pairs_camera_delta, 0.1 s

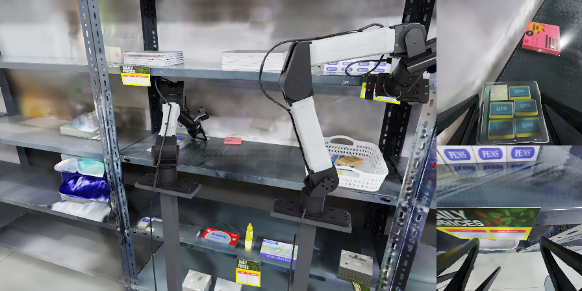R 489 -134 805, 29 25 93, 94 13 -32, 98. L -75 -53 1453, 71 62 35, 15 35 -93, 97. Camera 473, 1 -94 -35

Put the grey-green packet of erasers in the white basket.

R: position x=+0 y=+0 z=+0 | L: position x=+1 y=+9 z=+1 rotation rx=-0.1 ry=+0.1 rz=+2.6 grip=-39
